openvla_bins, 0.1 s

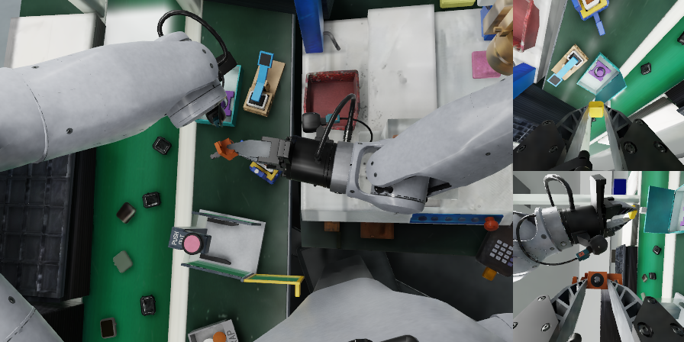R -31 -34 622, -96 -16 23, 21 13 97, 28. L -102 -167 732, -2 -22 98, -84 53 11, 21. Camera 829, -21 -13 -97

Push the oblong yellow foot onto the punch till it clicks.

128 128 128 128 128 128 0 126 138 108 134 132 153 0
